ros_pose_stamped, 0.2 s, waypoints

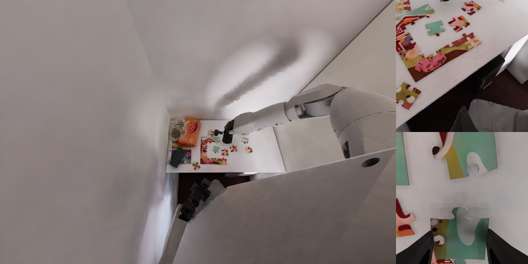R 348 -400 51, -3 1 -100, 62 -79 -2, 47. L 201 -66 181, 20 -75 -63, -97 -25 -1, 0. Base. Head -38 65. Camera 183 7 983, 34 -27 -90, -62 -79 0
right_pose: {position: {x: 0.3476, y: -0.4003, z: 0.0506}, orientation: {x: -0.945, y: -0.326, z: 0.011, w: 0.008}}
right_gripper: {position: 0.0467}
left_pose: {position: {x: 0.2005, y: -0.0664, z: 0.1814}, orientation: {x: 0.712, y: -0.554, z: 0.343, w: 0.263}}
left_gripper: {position: 0.0000}
base: {forward: 0.0000, left: 0.0000, turn_left: 0.000}
head: {pan: -0.668, tilt: 1.131}

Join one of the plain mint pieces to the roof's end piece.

right_pose: {position: {x: 0.3662, y: -0.4032, z: 0.0498}, orientation: {x: -0.938, y: -0.346, z: 0.008, w: 0.005}}
right_gripper: {position: 0.0416}
left_pose: {position: {x: 0.2006, y: -0.0664, z: 0.1817}, orientation: {x: 0.711, y: -0.554, z: 0.344, w: 0.262}}
head: {pan: -0.668, tilt: 1.130}
